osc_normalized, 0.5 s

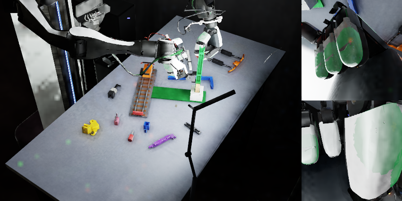R 462 102 132, -11 -6 -99, 42 -91 1, 20, tips 34 94 71, 35 49 76, 22 75 8, 38 73 -4, 53 71 -16. L 505 231 144, 26 -92 -28, 39 37 -84, 14, tips 28 -92 77, 26 -52 79, 19 -74 16, 36 -73 4, 52 -73 -7. Camera 999 -866 1044, -40 59 -70, 83 56 0

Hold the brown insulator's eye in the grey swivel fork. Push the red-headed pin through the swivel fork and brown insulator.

[0.000, 0.000, 0.000, 0.000, 0.000, 0.000, 1.00, 0.000, 0.000, 0.000, 0.000, 0.000, 0.000, 0.000, 0.000, 0.000, 0.000, 0.000, 0.000, 0.000, 0.000, 0.000, -0.073, -0.106, -0.123, 0.246, -0.109, -0.481, 1.00, 0.000, 0.000, 0.000, 0.000, 0.000, 0.000, 0.000, 0.000, 0.000, 0.000, 0.000, 0.000, 0.000, 0.000, 0.000]
